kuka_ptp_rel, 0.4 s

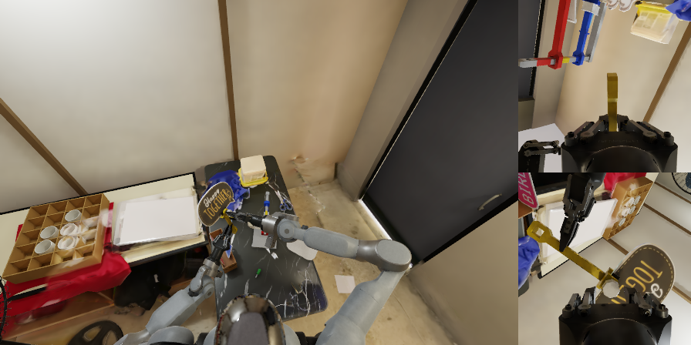R joints 34 47 -74 113 -32 1 -9, 515 104 481, 44 85 -30, -43 49 76, 44. L joints 73 -44 4 -114 133 28 14, 519 118 364, 89 -38 24, 44 85 -30, 14. Camera -47 -12 1398, 66 -1 -75, -1 -100 1

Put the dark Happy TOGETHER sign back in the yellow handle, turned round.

R: PTP_REL {A1 1.51, A2 -8.56, A3 -0.51, A4 4.98, A5 -1.02, A6 3.52, A7 1.89}
R: GRIP(43.7)
L: PTP_REL {A1 1.12, A2 -1.20, A3 -1.76, A4 -0.01, A5 0.55, A6 -1.11, A7 -1.21}
L: GRIP(0.0)
